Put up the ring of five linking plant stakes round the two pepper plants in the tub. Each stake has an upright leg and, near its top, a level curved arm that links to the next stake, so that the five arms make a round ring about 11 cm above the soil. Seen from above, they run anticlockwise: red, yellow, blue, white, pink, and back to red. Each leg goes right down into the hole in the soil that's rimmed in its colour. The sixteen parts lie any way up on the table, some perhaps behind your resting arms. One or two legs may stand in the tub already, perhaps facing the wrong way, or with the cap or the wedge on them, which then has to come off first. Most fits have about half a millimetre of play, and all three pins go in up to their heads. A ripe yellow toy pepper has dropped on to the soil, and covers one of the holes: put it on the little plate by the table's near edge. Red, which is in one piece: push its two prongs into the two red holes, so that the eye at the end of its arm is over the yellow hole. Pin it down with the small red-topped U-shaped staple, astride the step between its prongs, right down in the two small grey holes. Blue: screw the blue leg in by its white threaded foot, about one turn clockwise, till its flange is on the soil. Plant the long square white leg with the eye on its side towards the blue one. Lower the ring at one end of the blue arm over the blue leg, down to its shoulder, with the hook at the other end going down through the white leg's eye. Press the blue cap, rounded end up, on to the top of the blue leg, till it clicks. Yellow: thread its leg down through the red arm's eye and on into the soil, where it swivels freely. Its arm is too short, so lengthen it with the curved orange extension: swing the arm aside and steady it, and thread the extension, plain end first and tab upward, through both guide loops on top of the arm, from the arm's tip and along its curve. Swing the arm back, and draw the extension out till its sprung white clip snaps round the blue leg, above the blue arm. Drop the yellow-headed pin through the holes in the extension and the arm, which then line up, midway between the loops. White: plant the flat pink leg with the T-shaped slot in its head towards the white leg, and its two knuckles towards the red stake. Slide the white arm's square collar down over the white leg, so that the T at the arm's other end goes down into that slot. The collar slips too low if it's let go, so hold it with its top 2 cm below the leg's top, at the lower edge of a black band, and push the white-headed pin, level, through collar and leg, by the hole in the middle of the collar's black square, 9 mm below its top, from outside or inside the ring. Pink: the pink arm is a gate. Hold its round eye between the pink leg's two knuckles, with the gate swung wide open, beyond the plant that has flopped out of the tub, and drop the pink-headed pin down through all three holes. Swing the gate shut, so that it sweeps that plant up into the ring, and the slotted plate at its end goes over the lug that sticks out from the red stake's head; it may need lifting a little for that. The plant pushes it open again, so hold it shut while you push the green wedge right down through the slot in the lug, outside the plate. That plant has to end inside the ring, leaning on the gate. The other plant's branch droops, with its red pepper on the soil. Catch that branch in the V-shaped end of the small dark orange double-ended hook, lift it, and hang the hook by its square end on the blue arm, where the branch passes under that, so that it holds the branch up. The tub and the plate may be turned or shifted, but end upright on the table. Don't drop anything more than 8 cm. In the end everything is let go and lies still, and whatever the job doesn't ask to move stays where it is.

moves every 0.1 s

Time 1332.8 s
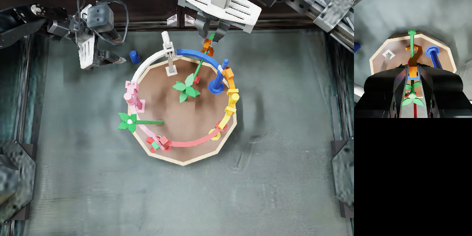C578 R513636317492598484411500545010 L462664326567574503494501600046

R498486498
R498489498
R499491499
R499491499
R499491500
R499491500
R499491500
R499492500
R499493499
R500493500
R500493499
R500493499
R500493499
R500493499
R500493499
R500493499
R500493499
R500493499
R500493499
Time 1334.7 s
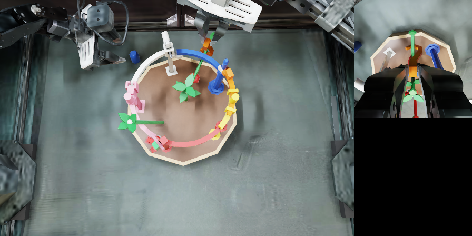C578 R513635316492598484411499545010 L462664326567574503494501600046

R499494499
R500496499
R500497500
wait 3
R500499499
R499499498
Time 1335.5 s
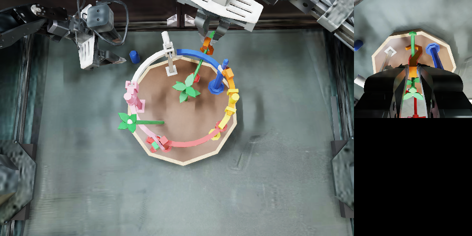C578 R513633316491598485411498545010 L462664326567574503494501600046

R498500496
R497501494
R497501494
R498502494
R499503495
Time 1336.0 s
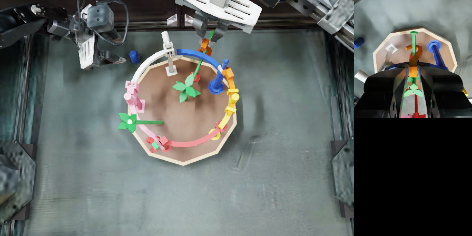C578 R512632315490598486411497545010 L462664326567574503494501600046

R499505494
R500505494
R499505494
R500505494
R500505494
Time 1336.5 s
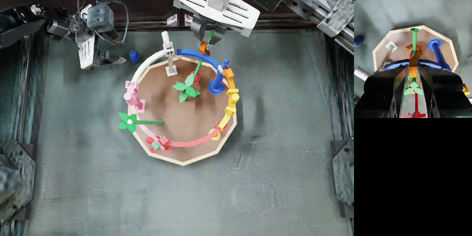C578 R511633313490598486411497545010 L462664326567574503494501600046

R501505496
R501505496
R502505498
R502504498
R501505498
R502504498
R502504498
R501504498
R502504498
R502504498
R502504498
R501504498
R502504498
R502505498
R502505498
R502504498
R502504498
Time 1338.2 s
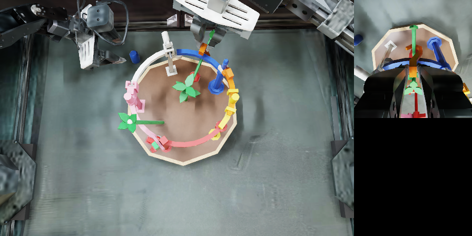C578 R511633312490598486411498545010 L462664326567574503494501600046

R501504499
R501503499
R500502499
hold
hold
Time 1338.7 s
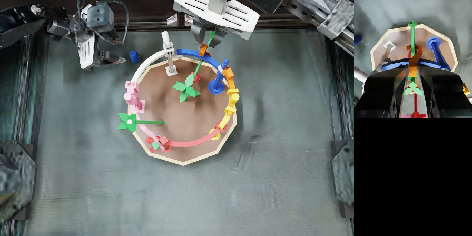C578 R511634312491598485411498545010 L462664326567574503494501600046

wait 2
R500502499
R500501499
R500502499
R499502500
R500502499
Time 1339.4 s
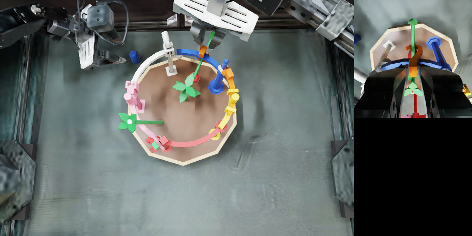C578 R511634312491598485410498545010 L462664326567574503494501600046

R500503500
R500503500
R500503501
R501503501
R501503501
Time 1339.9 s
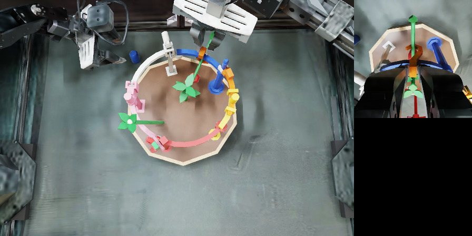C578 R511636312491598485411498545010 L462664326567574503494501600046

R500503500
R501502501
R501503501
R500502501
R501502501
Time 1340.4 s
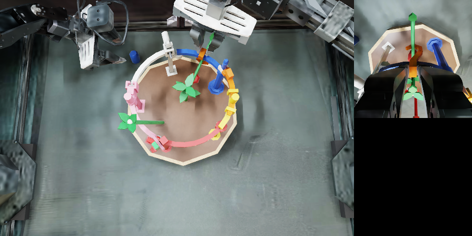C578 R511637312491598485411498545010 L462664326567574503494501600046

R501503500
R501503501
R501504501
R501505501
R500500500
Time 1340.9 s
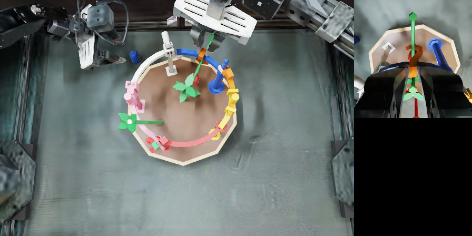C578 R511637312490598485411498545010 L462664326567574503494501600046

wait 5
R498500501
R499501501
R499502501
R499502502
R500502502
R500501502
R500502502500501500514
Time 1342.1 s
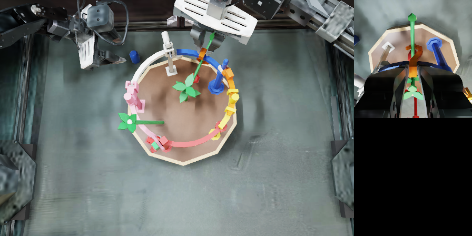C578 R511637312491598485411498545011 L462664326567574503494501600046

R499502501500500500512
R500502501500500500509
R500502502
R500502501
R500502501
